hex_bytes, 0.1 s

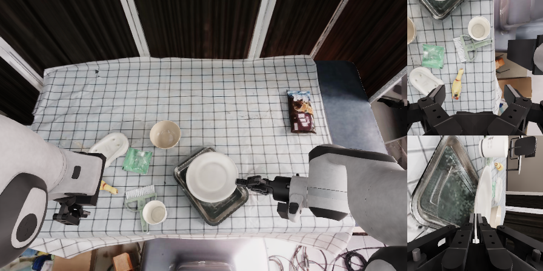R 119 777 171, -88 42 23, -39 -91 14, 3. L -271 558 100, -2 100 -1, -4 -1 -100, 85. Camera 865, -1 92 40, 100 1 0

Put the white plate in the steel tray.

7FF7FC8088027F5800FFF800800800800800800003
